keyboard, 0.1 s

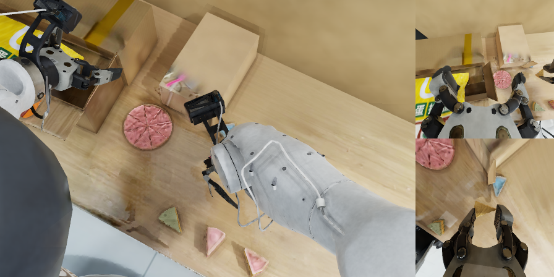R 36 905 329, -12 92 38, 91 -5 41, 43. L -207 750 467, 48 56 68, 82 0 -58, 120. Camera 965, 0 93 37, 100 0 0

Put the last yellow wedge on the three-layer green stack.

R> a6 r1 s4 e1 x11
